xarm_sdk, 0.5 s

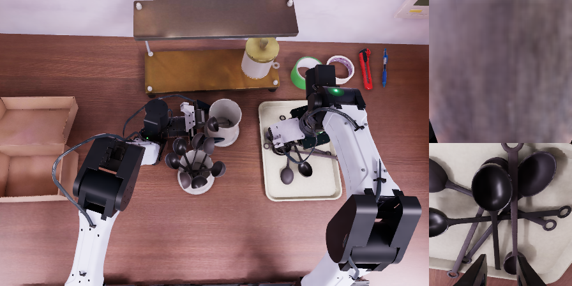R 406 -271 104, 7 -7 -99, 96 28 4, 25. L 451 -55 49, 9 -99 -6, -100 -9 0, 84. Camera 150 2 864, 29 -5 -96, -1 -100 5
right.set_servo_cartesian([406.3, -270.8, 104.2, 177.4, 5.2, 106.2])
right.set_gripper_position(223)
left.set_servo_cartesian([451.3, -55.3, 49.2, 177.8, -86.8, -82.8])
left.set_gripper_position(760)

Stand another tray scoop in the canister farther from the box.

right.set_servo_cartesian([404.7, -290.9, 99.8, 180.0, 13.5, 106.7])
right.set_gripper_position(217)
left.set_servo_cartesian([451.4, -55.2, 49.1, 177.7, -86.8, -82.8])
left.set_gripper_position(634)
